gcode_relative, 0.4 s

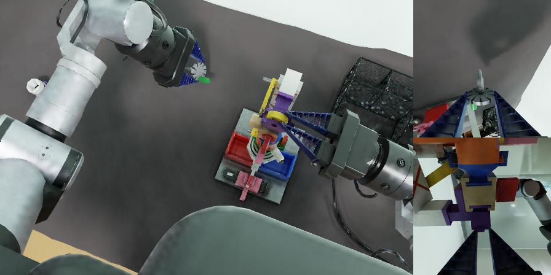R 392 -16 262, 3 99 16, -100 4 -3, 20. L 513 198 85, 30 -36 -89, 95 -2 32, 44. Camera 114 21 892, 30 12 -95, 36 -93 0

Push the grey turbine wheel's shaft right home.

T1 G91 G1 X-14.3 Y-66.7 Z-23.2 A-4.4 B8.3 C-5.6 S20.6
T2 G91 G1 X-69.0 Y-41.1 Z67.2 A-1.1 B-11.2 C-17.0 S32.4
